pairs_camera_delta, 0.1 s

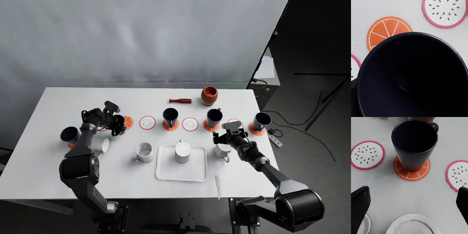R 243 75 918, -16 -27 95, 98 -17 12, 99. L -307 40 969, 23 18 96, 86 42 -29, 83. Camera 952, 0 -55 -84

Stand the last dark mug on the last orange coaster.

R: position x=+13 y=+48 z=-33 rotation rx=-8.8 ry=+1.0 rz=-1.4 grip=+1 | L: position x=+1 y=-50 z=+17 rotation rx=+2.0 ry=-2.8 rz=-4.3 grip=-41
